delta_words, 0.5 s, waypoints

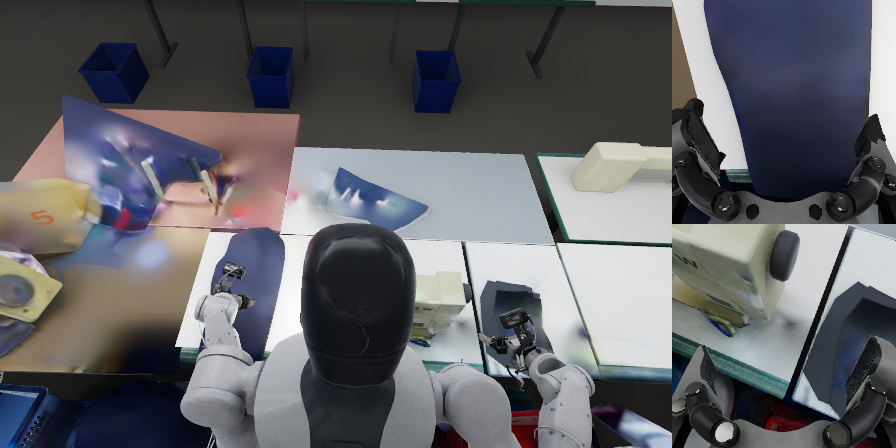R 480 1053 354, -26 58 78, 95 -2 32, 121. L -348 1149 497, -7 83 55, 96 21 -20, 120. Camera 1301, 0 82 57, 100 0 0

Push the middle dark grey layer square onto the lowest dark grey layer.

R right 8 down 8 away 2 tipnear 1 cw 1 L left 5 up 2 near 1 tipleft 1 open 1
